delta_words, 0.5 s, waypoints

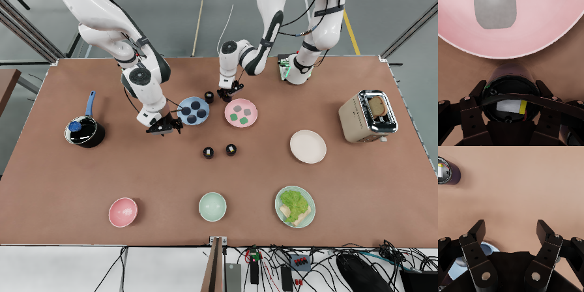R -250 782 348, 2 99 -14, -99 0 -16, 78. L 41 902 649, 1 100 -1, -86 0 -52, 61. Camera 940, -1 94 33, 100 1 0

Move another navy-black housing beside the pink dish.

R right 0 close 52 L down 10 away 1 tipaway 0 close 26
